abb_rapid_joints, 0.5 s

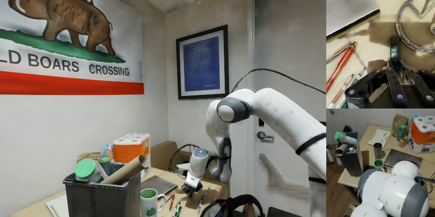R joints 4 44 -25 -119 -67 188 -89, 587 -154 15, 33 -24 -91, -59 -81 0, 19. Camera 121 691 602, 61 -79 -5, -79 -61 -3
MoveAbsJ [3.9,43.7,-25.2,-119.3,-66.9,188.2,-89.3], vmax, fine, tool0;
g_MoveTo 18.6;

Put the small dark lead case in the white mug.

MoveAbsJ [-8.7,32.8,-11.5,-124.4,-64.7,178.8,-98.7], vmax, fine, tool0;
g_MoveTo 0.0;
